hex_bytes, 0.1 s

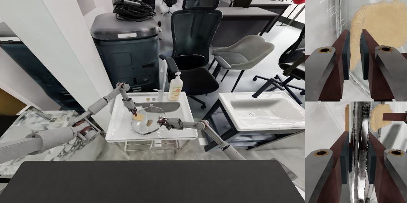R 60 755 384, -71 60 37, -51 -80 32, 14. L -156 812 490, 25 95 -18, 84 -30 -46, 9. Base. Head 0 52. Camera 778, 0 78 62, 100 0 0

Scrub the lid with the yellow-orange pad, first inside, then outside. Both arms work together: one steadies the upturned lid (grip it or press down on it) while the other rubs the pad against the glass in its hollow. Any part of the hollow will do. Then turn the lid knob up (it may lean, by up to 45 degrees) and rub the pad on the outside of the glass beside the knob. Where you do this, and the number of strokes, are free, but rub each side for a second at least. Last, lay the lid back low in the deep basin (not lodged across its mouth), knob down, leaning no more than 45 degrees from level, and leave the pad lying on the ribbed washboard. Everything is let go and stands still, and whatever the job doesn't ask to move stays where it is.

800800800800800800FFF7FA88A8088077FE80CFFF800800800800800
